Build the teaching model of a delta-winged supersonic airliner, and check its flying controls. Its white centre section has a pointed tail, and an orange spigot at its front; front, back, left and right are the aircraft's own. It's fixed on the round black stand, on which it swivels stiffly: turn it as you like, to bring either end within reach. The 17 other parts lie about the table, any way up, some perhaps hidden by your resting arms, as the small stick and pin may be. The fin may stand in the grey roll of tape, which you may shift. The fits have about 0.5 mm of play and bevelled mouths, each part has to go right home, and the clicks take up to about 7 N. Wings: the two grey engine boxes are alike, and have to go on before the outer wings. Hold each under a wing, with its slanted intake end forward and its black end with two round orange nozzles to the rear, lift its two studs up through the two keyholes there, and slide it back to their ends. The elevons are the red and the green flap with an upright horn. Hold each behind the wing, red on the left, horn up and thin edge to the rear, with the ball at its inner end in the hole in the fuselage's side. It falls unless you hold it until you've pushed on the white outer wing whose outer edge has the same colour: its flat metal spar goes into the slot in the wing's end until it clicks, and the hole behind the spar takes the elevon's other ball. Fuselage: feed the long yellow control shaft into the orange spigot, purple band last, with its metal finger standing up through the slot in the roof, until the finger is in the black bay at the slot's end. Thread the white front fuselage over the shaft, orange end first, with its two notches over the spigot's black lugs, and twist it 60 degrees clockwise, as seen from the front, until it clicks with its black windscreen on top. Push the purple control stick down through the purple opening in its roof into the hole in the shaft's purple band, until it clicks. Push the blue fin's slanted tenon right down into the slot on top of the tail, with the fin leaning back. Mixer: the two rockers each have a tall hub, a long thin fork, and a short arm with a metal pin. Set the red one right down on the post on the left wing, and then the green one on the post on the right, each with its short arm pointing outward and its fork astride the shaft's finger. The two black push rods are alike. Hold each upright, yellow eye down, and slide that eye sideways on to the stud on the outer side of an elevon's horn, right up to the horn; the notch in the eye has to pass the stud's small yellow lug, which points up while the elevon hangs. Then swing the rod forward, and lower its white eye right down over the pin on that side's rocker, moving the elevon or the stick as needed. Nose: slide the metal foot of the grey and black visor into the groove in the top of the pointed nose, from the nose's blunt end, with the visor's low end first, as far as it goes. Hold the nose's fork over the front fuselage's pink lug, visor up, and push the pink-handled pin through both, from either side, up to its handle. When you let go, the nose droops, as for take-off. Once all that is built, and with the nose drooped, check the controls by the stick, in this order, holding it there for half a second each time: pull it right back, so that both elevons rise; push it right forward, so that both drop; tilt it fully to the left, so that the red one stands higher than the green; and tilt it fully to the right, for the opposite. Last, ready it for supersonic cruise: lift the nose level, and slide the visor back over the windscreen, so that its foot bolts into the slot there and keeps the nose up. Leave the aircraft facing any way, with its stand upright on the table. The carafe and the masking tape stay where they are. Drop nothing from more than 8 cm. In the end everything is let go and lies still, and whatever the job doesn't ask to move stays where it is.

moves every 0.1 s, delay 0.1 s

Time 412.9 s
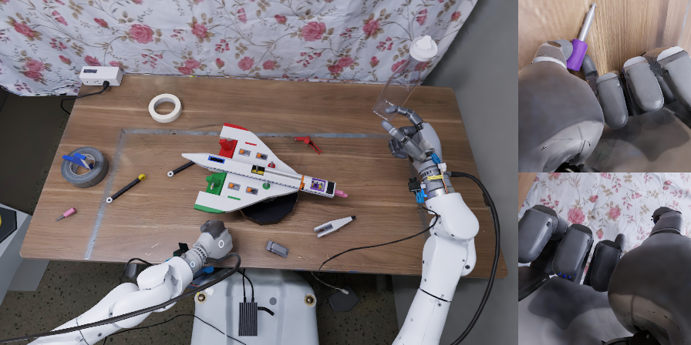C565 R579654357412490547457472414044e576685218 L468735304463579549574493567014e383655213

L500500499500500500488
L500497499
L500493499
L501484499
L500477500
L500474501
L500475500
L500485500
